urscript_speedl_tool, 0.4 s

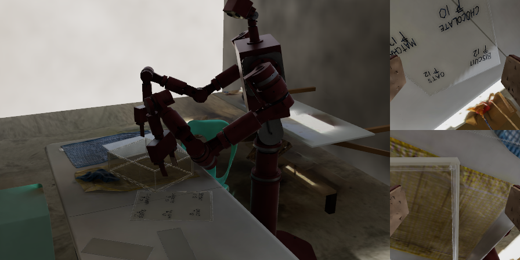R -230 806 2177, 0 100 0, 67 0 74, 74. L -103 794 1723, 26 96 6, 43 -17 89, 74. Base. Head 22 60. Camera 951, 0 34 94, 100 0 0

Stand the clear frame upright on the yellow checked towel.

speedl(in_tool([0.001, 0.001, 0.000, 0.00, 0.00, 0.00]), a=5) # right
rq_move(0) # right
speedl(in_tool([0.204, 0.124, 0.033, 0.16, 0.00, 0.44]), a=5) # left
rq_move(0) # left
set_base([0.000, 0.000, 0.000])
set_head([0.00, 0.00])
